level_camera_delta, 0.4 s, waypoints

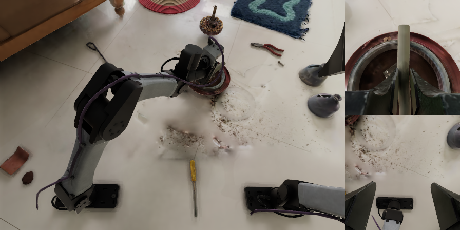R 380 275 228, 0 88 47, 100 1 -1, 87. L 160 529 432, 76 34 55, 59 -2 -80, 17. Camera 580, -1 91 41, 100 1 0

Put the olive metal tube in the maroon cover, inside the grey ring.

R500500500 L500500500500500500512
